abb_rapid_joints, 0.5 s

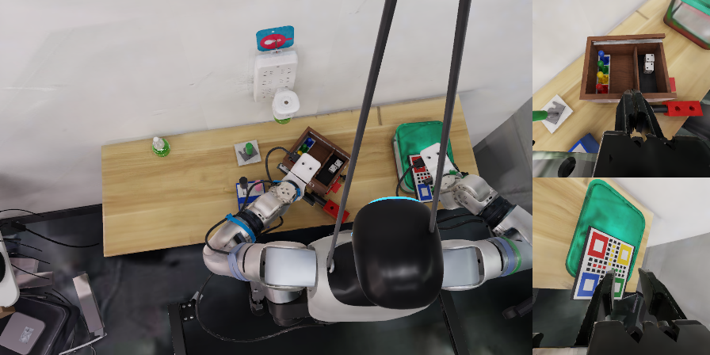R joints -20 -67 34 -25 79 60 -49, 250 -244 136, 55 -22 -81, 35 -82 46, 29. L joints -16 45 -45 -13 -42 30 8, 254 73 86, 56 -46 -69, -63 -78 0, 0. Camera -71 178 1220, 27 0 -96, 0 -100 0
T_ROB_R: MoveAbsJ [-20.0,-66.6,34.5,-25.2,78.6,59.9,-49.0], vmax, fine, tool0;
T_ROB_R: g_MoveTo 29.2;
T_ROB_L: MoveAbsJ [-16.4,44.6,-45.1,-13.0,-42.3,30.2,7.5], vmax, fine, tool0;
T_ROB_L: g_MoveTo 0.0;

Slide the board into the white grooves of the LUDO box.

T_ROB_R: MoveAbsJ [6.7,-65.7,63.0,-25.5,12.2,31.5,-67.9], vmax, fine, tool0;
T_ROB_R: g_MoveTo 30.0;
T_ROB_L: MoveAbsJ [-16.0,44.8,-45.5,-12.8,-42.6,31.0,7.4], vmax, fine, tool0;
